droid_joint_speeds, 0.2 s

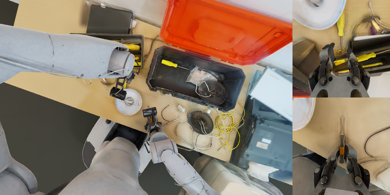R joints -61 -52 16 -118 -50 32 66, 212 -26 22, 13 30 -95, 66 -74 -14, 12. L joints -23 -63 58 -94 106 -33 27, 348 214 79, -16 -3 -99, -21 98 0, 33. Camera 373 93 770, -9 -4 -100, 53 -85 -1

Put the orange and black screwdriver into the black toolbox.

[0.19, 0.23, 0.11, -0.66, 0.00, 0.25, 0.50, 1.00, 0.00, 0.00, 0.00, 0.00, 0.00, 0.00, 0.00, 0.72]
